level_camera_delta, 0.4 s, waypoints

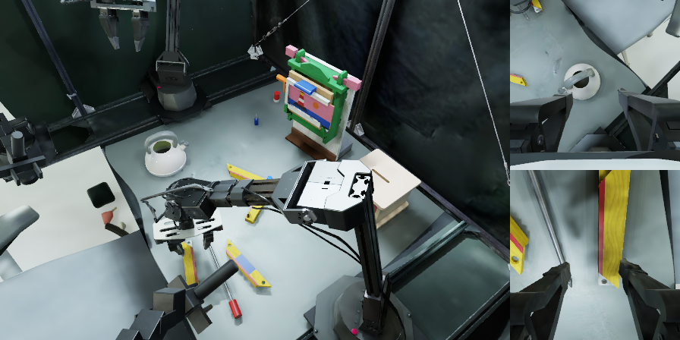R -156 750 391, -3 100 3, -97 -2 -24, 47. L -322 432 782, -9 88 -47, -98 1 20, 48. Camera 794, -1 76 65, 100 1 0

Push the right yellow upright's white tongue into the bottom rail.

R489491485498500499501 L500500500500500500499
